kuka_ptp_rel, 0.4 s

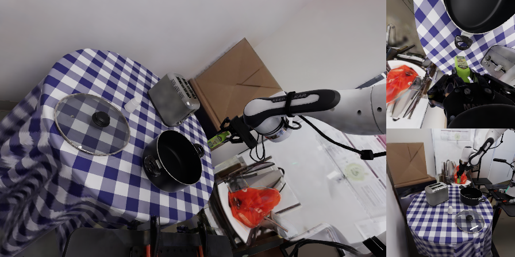R joints 2 16 -21 -130 -6 159 30, 561 -206 210, 18 -18 -97, 67 74 -1, 39. Camera 69 424 512, 64 -62 -45, -14 -67 73

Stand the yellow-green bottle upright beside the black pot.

PTP_REL {A1 -8.29, A2 11.77, A3 5.54, A4 1.86, A5 6.24, A6 10.28, A7 -6.89}
GRIP(0.0)
